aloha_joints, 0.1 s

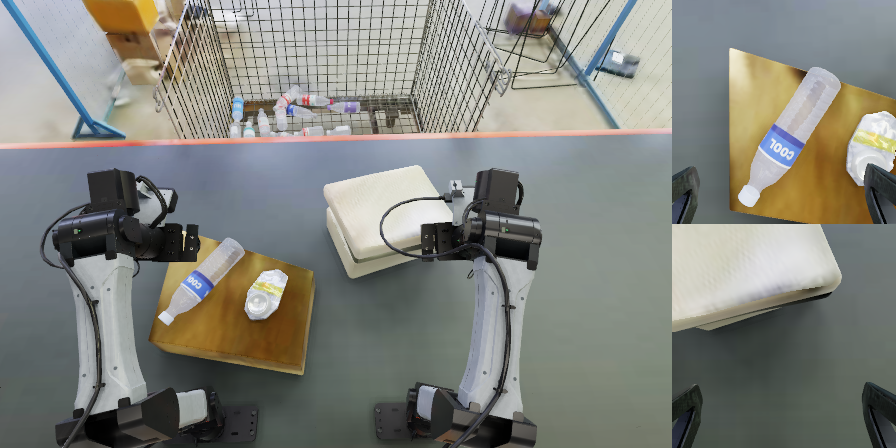R joints -13 76 99 -84 -6 -12, 271 -271 312, 50 0 -87, 2 -100 1, 98. L joints 12 77 99 -83 5 12, 280 276 306, 48 1 -88, -2 -100 -2, 98. Camera -105 -38 930, 57 -1 -82, -2 -100 0
[0.211, 1.352, 1.725, -1.454, 0.091, 0.215, 1.00, -0.223, 1.323, 1.723, -1.466, -0.112, -0.211, 1.00]

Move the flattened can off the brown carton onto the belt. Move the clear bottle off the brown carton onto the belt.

[0.218, 1.346, 1.709, -1.444, 0.103, 0.234, 1.00, -0.167, 1.305, 1.694, -1.448, -0.079, -0.152, 1.00]
